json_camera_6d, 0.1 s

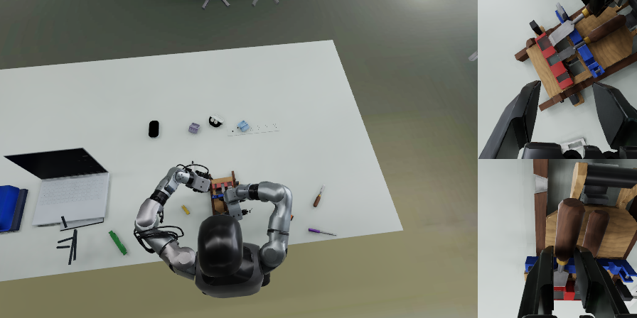R -30 189 1027, -3 31 95, -98 20 -9, 17. L -130 111 996, 60 31 74, -36 93 -9, 48. Camera 1083, 0 -38 -93
{"right": {"position": [-0.030, 0.189, 1.027], "rotation": [0.213, 0.931, -0.298, -0.977, 0.195, -0.090], "gripper": 0.017}, "left": {"position": [-0.130, 0.111, 0.996], "rotation": [0.713, 0.206, -0.671, -0.357, 0.930, -0.094], "gripper": 0.048}}

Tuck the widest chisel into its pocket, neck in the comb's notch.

{"right": {"position": [-0.030, 0.184, 1.030], "rotation": [0.213, 0.934, -0.287, -0.977, 0.196, -0.088], "gripper": 0.000}, "left": {"position": [-0.130, 0.111, 0.996], "rotation": [0.713, 0.205, -0.671, -0.357, 0.929, -0.095], "gripper": 0.050}}
